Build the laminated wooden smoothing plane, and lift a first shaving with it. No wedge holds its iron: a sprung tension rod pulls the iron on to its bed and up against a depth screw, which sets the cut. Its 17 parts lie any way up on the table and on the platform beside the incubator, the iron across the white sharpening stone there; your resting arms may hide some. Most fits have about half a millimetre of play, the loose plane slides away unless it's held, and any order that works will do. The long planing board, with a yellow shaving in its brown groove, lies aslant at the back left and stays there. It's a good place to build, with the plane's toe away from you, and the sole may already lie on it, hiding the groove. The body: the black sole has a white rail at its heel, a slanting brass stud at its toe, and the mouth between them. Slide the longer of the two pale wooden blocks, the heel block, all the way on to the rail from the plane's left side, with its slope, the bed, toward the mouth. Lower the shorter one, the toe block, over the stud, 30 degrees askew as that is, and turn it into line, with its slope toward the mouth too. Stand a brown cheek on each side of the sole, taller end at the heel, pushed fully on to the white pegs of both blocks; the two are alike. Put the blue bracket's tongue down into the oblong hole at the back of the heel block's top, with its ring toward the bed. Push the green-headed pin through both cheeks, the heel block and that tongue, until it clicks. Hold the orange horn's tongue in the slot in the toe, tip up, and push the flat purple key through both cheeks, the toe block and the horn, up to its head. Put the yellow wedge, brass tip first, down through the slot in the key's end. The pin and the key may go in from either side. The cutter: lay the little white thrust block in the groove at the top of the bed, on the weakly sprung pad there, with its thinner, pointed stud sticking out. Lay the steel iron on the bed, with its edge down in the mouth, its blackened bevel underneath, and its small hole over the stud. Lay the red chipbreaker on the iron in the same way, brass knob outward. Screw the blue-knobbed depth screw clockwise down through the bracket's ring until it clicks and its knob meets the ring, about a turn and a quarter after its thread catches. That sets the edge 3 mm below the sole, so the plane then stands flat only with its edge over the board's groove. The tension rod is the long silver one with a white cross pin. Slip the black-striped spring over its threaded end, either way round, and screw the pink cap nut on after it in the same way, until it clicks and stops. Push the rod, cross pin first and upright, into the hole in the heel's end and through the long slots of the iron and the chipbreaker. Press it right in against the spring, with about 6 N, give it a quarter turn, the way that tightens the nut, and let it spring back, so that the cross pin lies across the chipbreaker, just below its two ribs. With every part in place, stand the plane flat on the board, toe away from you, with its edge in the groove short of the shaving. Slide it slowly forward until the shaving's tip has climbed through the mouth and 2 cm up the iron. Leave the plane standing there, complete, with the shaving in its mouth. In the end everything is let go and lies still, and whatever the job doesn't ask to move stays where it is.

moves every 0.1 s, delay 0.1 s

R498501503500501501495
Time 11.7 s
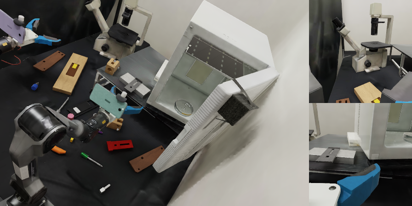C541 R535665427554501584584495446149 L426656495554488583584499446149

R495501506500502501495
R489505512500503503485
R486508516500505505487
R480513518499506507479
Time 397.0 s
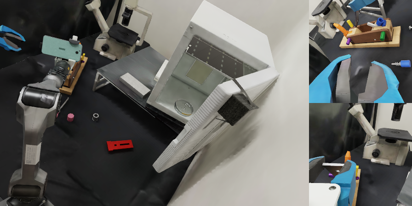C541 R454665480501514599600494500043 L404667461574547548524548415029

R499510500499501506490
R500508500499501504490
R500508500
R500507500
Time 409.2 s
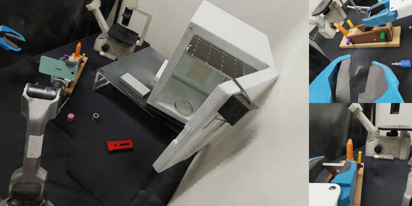C541 R453680477502499600600500498043 L404667461574547548524548415030

R500526489498500499490
R500527489
R501529490496500499490
R501531491495500499490
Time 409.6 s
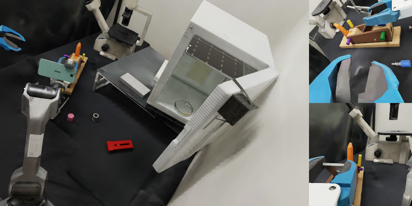C541 R453679475502494600600500498043 L404667461574547548524548415030

R501532492494500499490
R500532493493500500490
R500532493492500500490
R501533493491500499490
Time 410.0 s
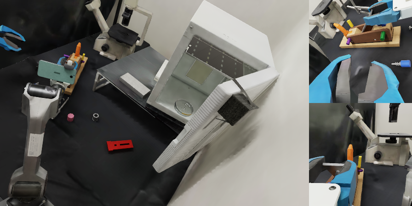C541 R453679475502492600600500498043 L404667461574547548524548415030

R501532494491500499490
R500500500500500500490
R500500500
hold
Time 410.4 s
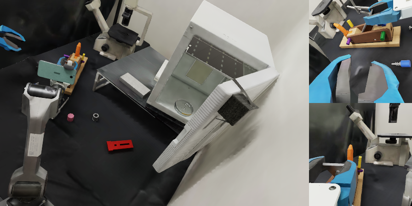C541 R453678475502491600600500498043 L404667461574547548524548415030

hold
R500501500
R500501501498500500490
R500501503496500500490
R499501504495500500490
R500500506493500500490
R500499507493500499490
R500499507493500499490
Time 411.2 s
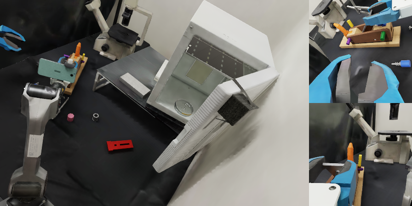C541 R453679476501497600600500499043 L404667461574547548524548415030

R500498507493501500490
R501498506494501500490
R501498506494501500490
R501498506495500500490
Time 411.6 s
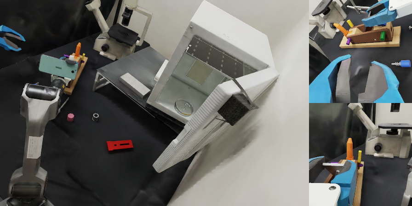C541 R453681477502505600600500498043 L404667461574547548524548415030

R501498506495500500490
R501499506495500500490
R500499506495500500490
R500499505496500500490
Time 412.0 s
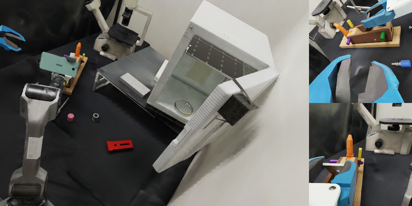C541 R453682479502511599600499499043 L404667461574547548524548415030

R500498503497500500490
R500497502
R500496502
R500496501
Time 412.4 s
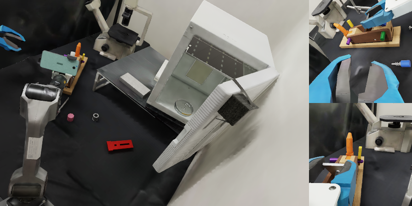C541 R453682479501513599600499499043 L404667461574547548524548415030

R500496501
R500496501
R500497501
R500497501
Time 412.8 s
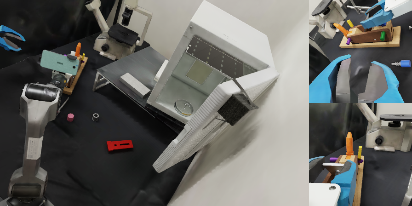C541 R453682479501514599600499499043 L404667461574547548524548415030

R500497501
R500497501
R500497501
R501497501
R500497500
R500497500
R500497500
R500497500
R500497500
R500498500
R500498500
R500498500
R500498500
R500498500
R500498500
R501498501
R501498501
hold
R500499500
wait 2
R500500500
R500501499
R500502499
R500503499
R500503499
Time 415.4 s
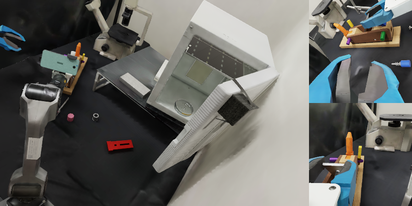C541 R453682479502514599600499498043 L404667461574547548524548415030

R500504499
R500505498
R500506498
R499506498
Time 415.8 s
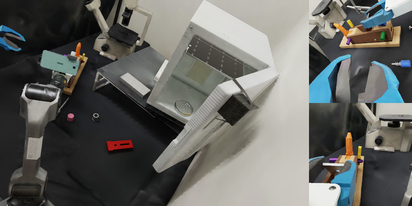C541 R453682479502513599600500498043 L404667461574547548524548415030

R499507498
R499508498
R499509497
R499509497
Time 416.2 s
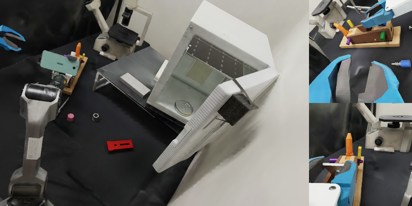C541 R453682479502512599600500498043 L404667461574547548524548415030

R499510497
R499511497
R499512497
R499512497
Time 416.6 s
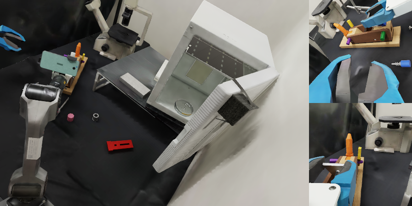C541 R453681478502511599600500498043 L404667461574547548524548415030

R499512497
R499512498
R499512498497500500490
R499512498497500500490
R500512498497500500490
R501511498
R500511498
R500510498
R500510498
R501510498
R500509498
R500509499
R500509499
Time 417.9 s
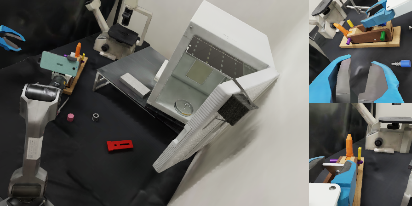C541 R453681478502511599600500498043 L404667461574547548524548415030

R500508499
R500508499
R500508499
R500508499
R500507499
R500507499
R500507499
R500507500
R500507501
R500508501
R499508501
R499507501
R499505502
R499505502
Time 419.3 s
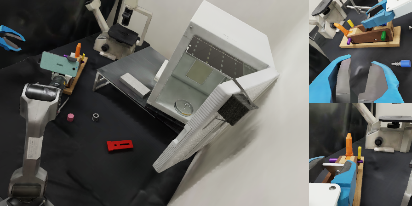C541 R453682479502512599600500498043 L404667461574547548524548415030

R499505502
R499505502
R499505502
R499506502
R500505502
R500505502
R499505502
R499504502
R499505502
R499505502
R499504502
R499504502498500500490
R499503502497500500490
R499503502496500500490
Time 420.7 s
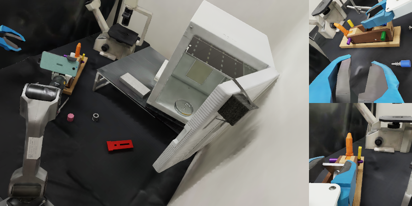C541 R453682479502512599600499498043 L404667461574547548524548415030

R500503502496500500490
R500503501496500500490
R500503501496500501490
R499503501496500501490
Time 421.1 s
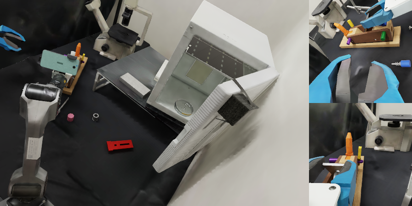C541 R453682479502514599600499498043 L404667461574547548524548415030

R499503500495499500490
R499503500496499500490
R500503499496500500490
R499504499
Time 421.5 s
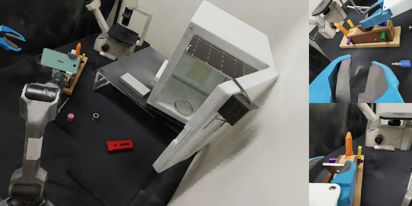C541 R453682480502516599600499498043 L404667461574547548524548415030

R499504499
R500503499
R500503499
R499503499
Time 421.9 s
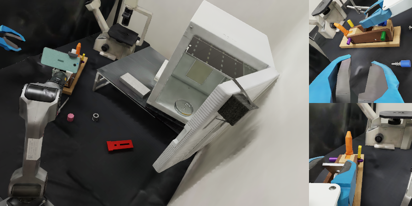C541 R453682480502518598600500498043 L404667461574547548524548415030

R499503499
R500502500
R500502500
hold
R501500500
R501499500
R501497500501500500490
R500495501
R500495501
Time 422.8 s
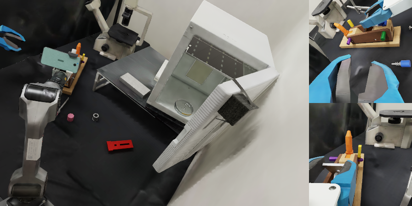C541 R453682480502519598600500498043 L404667461574547548524548415030

R500493501
R500492501
R500491501
R500491501
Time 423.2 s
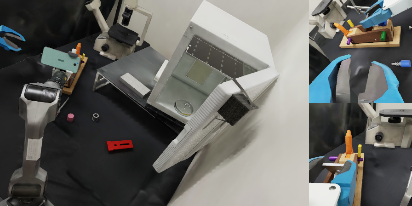C541 R453682480502520598600500498043 L404667461574547548524548415030

R500491501
R500492500
R500492500
R500493500501500500490
R500493500
R500493500
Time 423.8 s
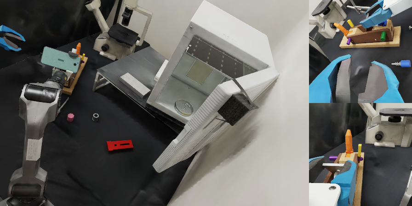C541 R453682479502521598600500498043 L404667461574547548524548415030

R500493500
R500493500
R500493501
R500494501
R500494501
R500494500
R500494500
R501494501
R501494501
R500495501
R500495501
R500495501
R500495501
R500496501
R500496501
R500496501
R500496500
R501496500
R500496501
R500497501
R501496501
R501496501
R500497501
R500497501
R500497501
R500497501
R500496500
R500496500500500501490
R500495500
R500496500498500501490
R500496501497500501490
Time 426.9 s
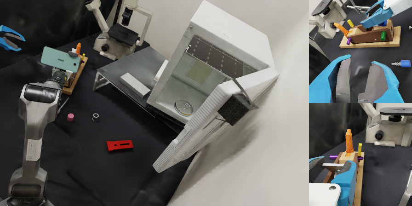C541 R453683479502522597600500498043 L404667461574547548524548415030

R501493502497501501490
R500493502497501502490
R500493502497501502490
R500493502497500502490
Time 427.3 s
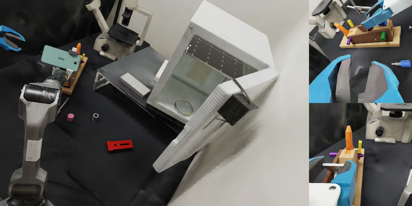C541 R453683479502527596600500498043 L404667461574547548524548415030

R501494501
R500495501
R500495501
R500495501500501501490
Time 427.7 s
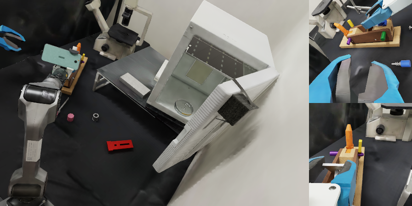C541 R453683479501528596600500499043 L404667461574547548524548415030

R500495501
R500495501
R501495501
R500495501
R500495501
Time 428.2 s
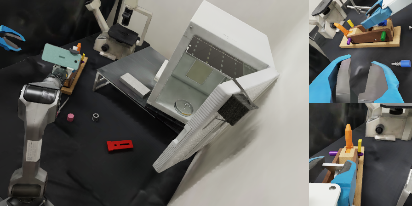C541 R453683479502529596600500498043 L404667461574547548524548415030

R500495501
R500496501
R500496501
R500496501
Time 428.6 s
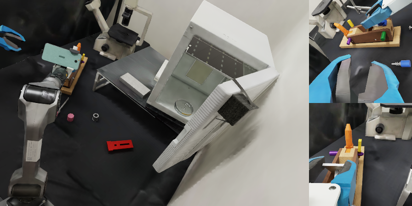C541 R453683479502530596600501498043 L404667461574547548524548415030

R501496501
R501496501
R500497501
R500497501
R500497501
R500497501
R500497501
R500497501
R500498501
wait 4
R501500500
hold
R500501499
R500502499
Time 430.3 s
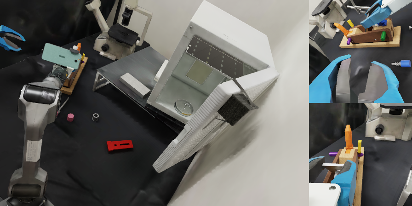C541 R453683479502529596600500498043 L404667461574547548524548415030

R500504498
R500505498
R500506497
R500507496501500500490
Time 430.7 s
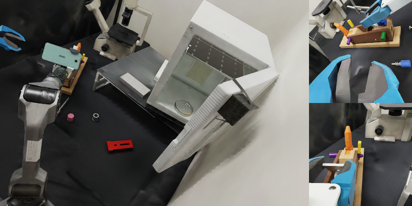C541 R453682479502528596600501497043 L404667461574547548524548415030

R500507496
R499507496502499500490
R499508496502499499490
R499508496502499499490
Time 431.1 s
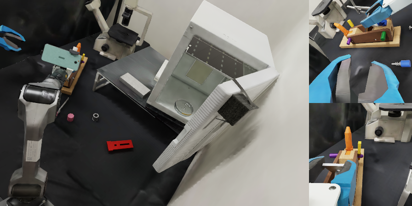C541 R453682478502525597600501497043 L404667461574547548524548415030

R499509496502499499490
R499510496
R499511497501500500490
R499511497
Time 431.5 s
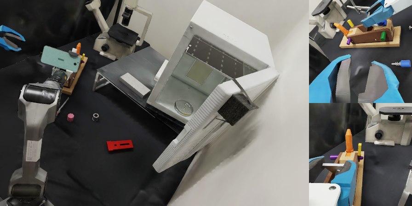C541 R453682478502521598600501498043 L404667461574547548524548415030

R499511498
R500511498
R500511498
R500510498
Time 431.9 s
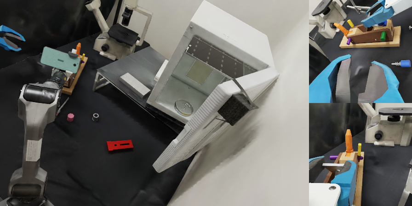C541 R453682478502521598600501497043 L404667461574547548524548415030

R499507498
R499504499
hold
hold
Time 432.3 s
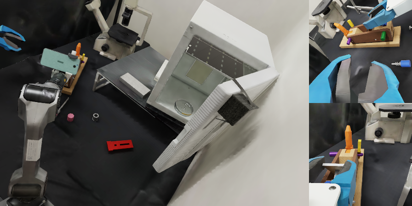C541 R453684477502522597600501497043 L404667461574547548524548415030

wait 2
R500500500
R500500499501500500490
R500501497503500500490
R500502496504500500490
R500503495505500499490
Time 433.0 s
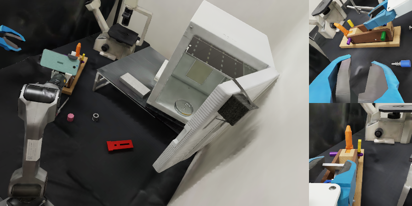C541 R453685477502520598600501497043 L404667461574547548524548415030

R500504495505500499490
R500504494505500500490
R500504494505500500490
R499505494505500500490
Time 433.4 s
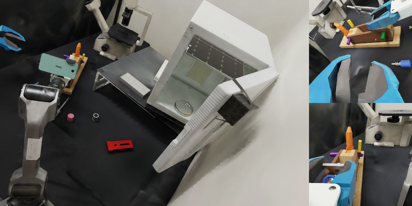C541 R453685475502514599600501497043 L404667461574547548524548415030

R500506494504500500490
R500507494504500500490
R500507494503500500490
R500506495
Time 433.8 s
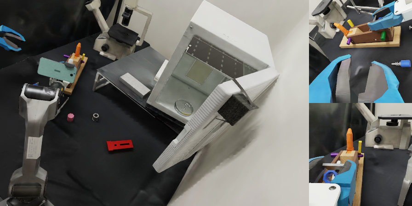C541 R453686473503508600600501497043 L404667461574547548524548415030

R500505496501500500490
R500503498
R500502499
hold
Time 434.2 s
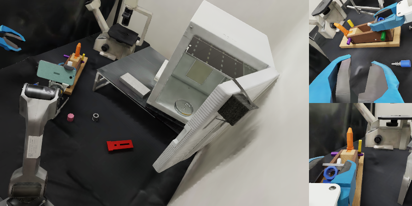C541 R453687472503507600600500497043 L404667461574547548524548415030

hold
hold
R500501500500500500514
R500502500500500500514
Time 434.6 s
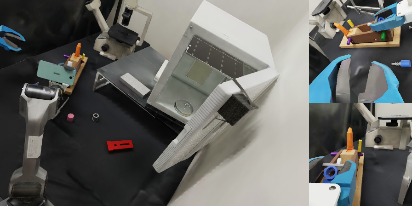C541 R453687472503507600600501497045 L404667461574547548524548415030

R500502500500500500510
R500507500
R499509499497499500500
R499509499
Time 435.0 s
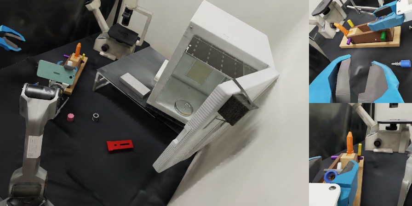C541 R453685473502504600600501498055 L404667461574547548524548415030

R499503496
R501496492
R501486487
R501478484
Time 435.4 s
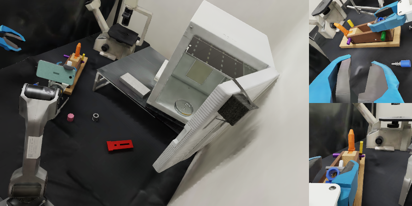C541 R452685471501507600600501499055 L404667461574547548524548415030

R501477485
R503481486
R502490490
R502497494
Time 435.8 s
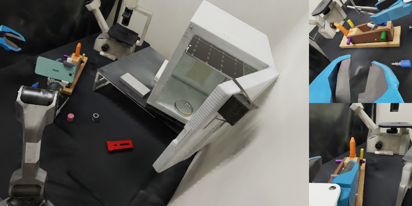C541 R453677467501505600600501499055 L404667461574547548524548415030

R502502497
R502503498
R502501498
R502501498
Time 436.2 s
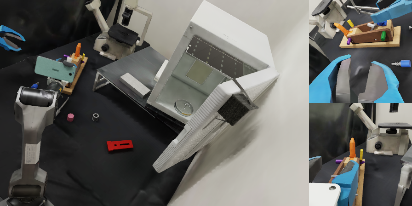C541 R453677467501506600600501499055 L404667461574547548524548415030

R501501498
hold
hold
hold
